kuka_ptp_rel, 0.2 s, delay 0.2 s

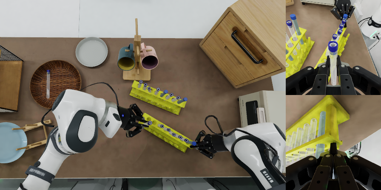R joints 1 -16 0 -150 42 111 50, 342 -223 104, -22 62 -75, -95 -33 1, 0. L joints -16 1 -9 -120 -57 113 97, 452 9 222, -21 -73 -65, -98 12 19, 15. Camera 464 36 897, 16 -3 -99, -1 -100 2

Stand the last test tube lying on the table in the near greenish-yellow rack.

R: GRIP(0.0)
L: PTP_REL {A1 0.26, A2 1.95, A3 -0.04, A4 1.31, A5 -1.98, A6 -2.15, A7 4.44}
L: GRIP(0.0)
